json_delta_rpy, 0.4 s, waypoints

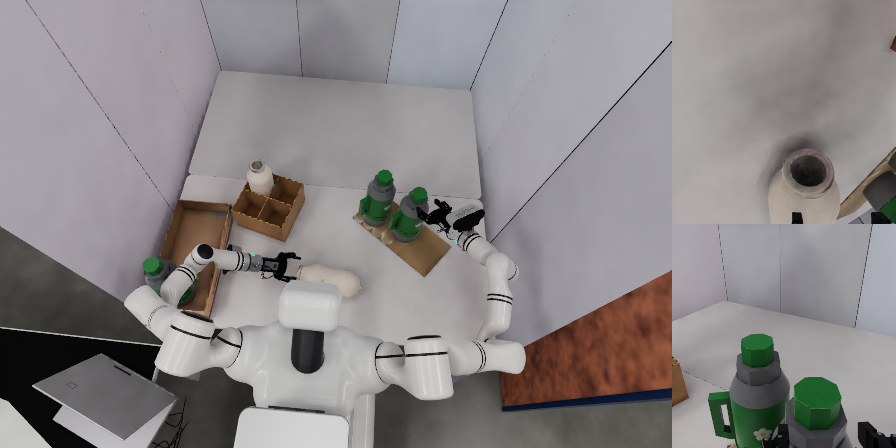R 511 -308 283, 76 46 -45, 52 -86 0, 62. L 334 103 100, 20 -76 -61, 88 -13 46, 63. Camera -128 -49 1354, 46 2 -89, 9 -100 2

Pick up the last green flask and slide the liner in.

{"right": {"position": {"x": 0.0, "y": -0.2, "z": 0.0}, "rotation": {"roll": 0.0, "pitch": 0.0, "yaw": -0.1}, "grip": 1.00}, "left": {"position": {"x": -18.5, "y": 97.1, "z": 43.8}, "rotation": {"roll": 25.7, "pitch": 5.8, "yaw": 9.0}}}
